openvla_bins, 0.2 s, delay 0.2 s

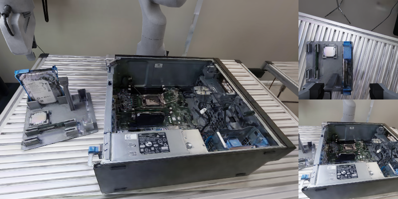R -341 -144 459, -13 70 70, -38 -68 62, 57. Camera 477, 11 -71 -69

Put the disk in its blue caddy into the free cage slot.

126 130 129 128 128 128 186
